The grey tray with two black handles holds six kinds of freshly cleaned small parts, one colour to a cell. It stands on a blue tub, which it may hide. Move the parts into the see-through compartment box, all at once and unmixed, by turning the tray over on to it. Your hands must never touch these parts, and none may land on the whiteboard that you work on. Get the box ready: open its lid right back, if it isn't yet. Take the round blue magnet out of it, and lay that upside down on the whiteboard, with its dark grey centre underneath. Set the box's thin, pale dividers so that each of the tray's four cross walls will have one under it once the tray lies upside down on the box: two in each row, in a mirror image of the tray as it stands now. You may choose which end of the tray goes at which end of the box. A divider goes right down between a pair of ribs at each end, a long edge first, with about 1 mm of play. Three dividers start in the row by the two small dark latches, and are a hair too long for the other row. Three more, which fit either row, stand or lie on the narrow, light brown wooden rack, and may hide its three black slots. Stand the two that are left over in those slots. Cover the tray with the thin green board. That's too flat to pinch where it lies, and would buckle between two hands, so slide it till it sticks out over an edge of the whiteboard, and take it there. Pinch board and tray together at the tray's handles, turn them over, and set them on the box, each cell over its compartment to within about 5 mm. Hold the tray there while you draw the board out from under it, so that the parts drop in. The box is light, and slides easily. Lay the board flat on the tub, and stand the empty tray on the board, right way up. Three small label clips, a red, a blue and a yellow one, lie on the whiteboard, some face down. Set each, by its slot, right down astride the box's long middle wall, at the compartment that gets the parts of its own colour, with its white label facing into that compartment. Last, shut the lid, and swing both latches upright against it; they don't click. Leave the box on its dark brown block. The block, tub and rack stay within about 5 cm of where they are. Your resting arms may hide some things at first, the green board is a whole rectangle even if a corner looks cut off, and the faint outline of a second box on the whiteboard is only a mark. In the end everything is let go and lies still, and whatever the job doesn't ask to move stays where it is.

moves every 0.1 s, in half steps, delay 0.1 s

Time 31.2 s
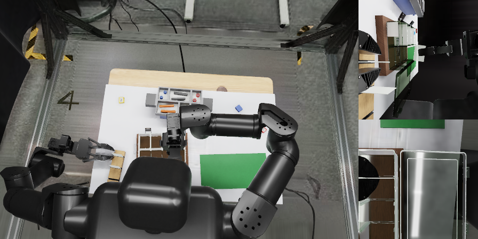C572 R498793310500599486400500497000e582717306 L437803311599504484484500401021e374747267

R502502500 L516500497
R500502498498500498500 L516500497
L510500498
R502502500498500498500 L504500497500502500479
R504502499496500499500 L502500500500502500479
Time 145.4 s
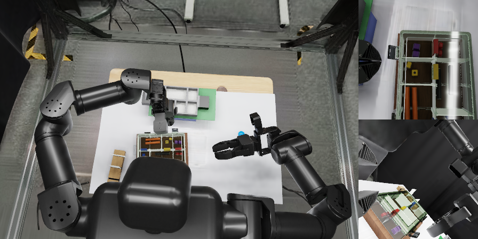C572 R538778307403508478491572569039e614731247 L495795342517598486401517497000e410714321

L513500502
L513500502
L513500502
L515500501
L511502502
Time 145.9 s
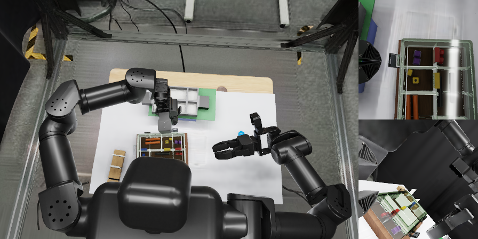C572 R538778307403508478491572569039e614731247 L499795343517598486401517497000e414714321

L504502501
hold
hold
hold
L500516500
L500532500
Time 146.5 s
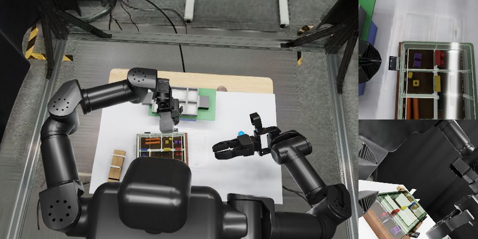C572 R538778307403508478491572569039e614731247 L500795343517598486401517497000e415715322

L499540496
L499542494
L500520488
L500500482
L500486480
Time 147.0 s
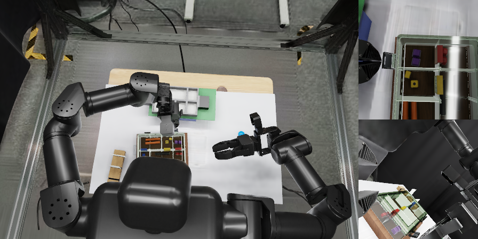C572 R538778307403508478491572569039e614731247 L500802342517598486401516497000e416718321

L500482482
L501486484
L499490484
L500494488
L500496490
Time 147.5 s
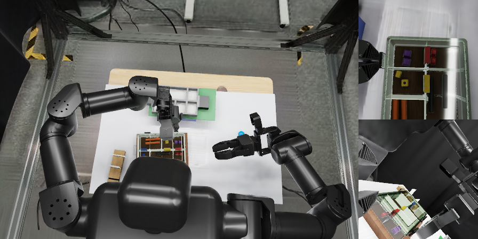C572 R538778307403508478491572569039e614731247 L500800337517598486401516497000e413717321

L496480503
L491464514
L466452513502504498500
L438450505502506498500
L430454498
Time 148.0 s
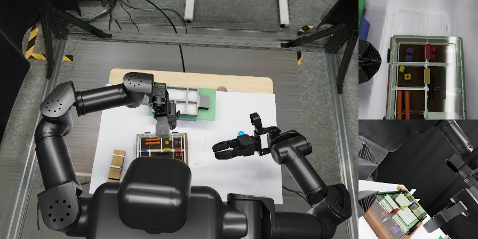C572 R538778307403508478491572569039e614731247 L495793338517597485401517499000e408714320

L438458494502506500500
L441464492500506500500e451492477
L440466494500504500514e450496475
L438470494500502500510
L440472496500502500508
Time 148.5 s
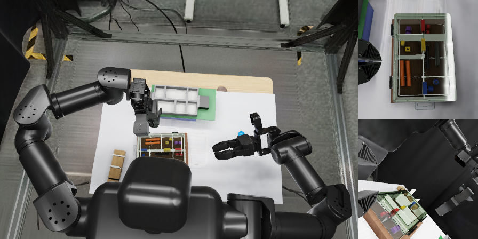C572 R538778307403508478491572569039e614731247 L478783337516597485401517503004e394710314

L439474500502502500517
L435476501502502500516
L439478502500500500512
L464484501500500500505
L470488502502500500513
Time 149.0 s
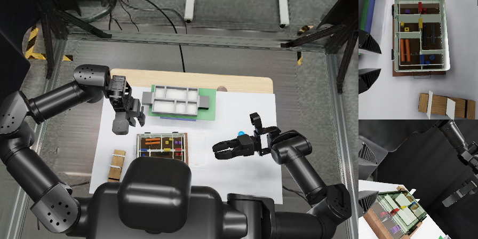C572 R538778307403508478491572569039e614731247 L463778336516597485401517504023e383707307

L467488500502500500512
L468488502500500500509
L478490500
L480492502
L484494501
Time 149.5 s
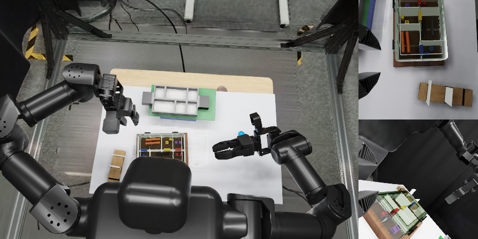C572 R538778307403508478491572569039e614731247 L456775336516597484402517504035e380706304

L486494503
L486494501
L484494501
L484494501
L492496502
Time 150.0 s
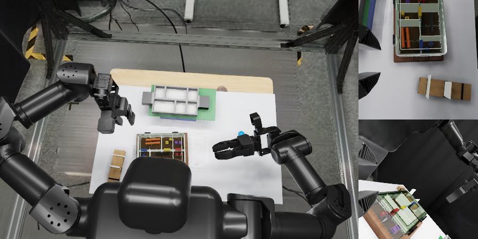C572 R538778307403508478491572569039e614731247 L452774336516597484402517504035e378705302

L496496503
hold
hold
hold
hold
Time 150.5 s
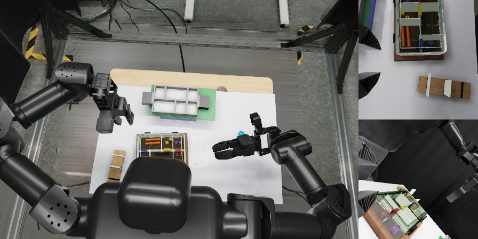C572 R538778307403508478491572569039e614731247 L452774336516597485402517504035e377705302

hold
hold
hold
hold
hold
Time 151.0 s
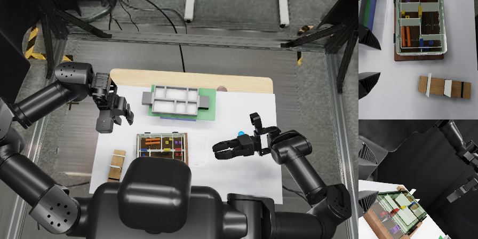C572 R538778307403508478491572569039e614731247 L452774337516597485402517504035e377705302

hold
hold
hold
hold
hold
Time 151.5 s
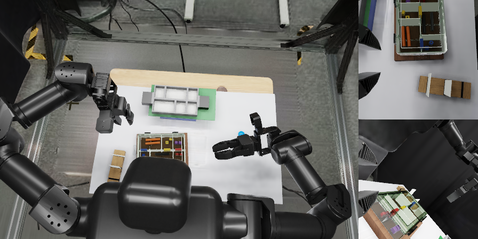C572 R538778307403508478491572569039e614731247 L452774337516597485402517504035e377705302

done
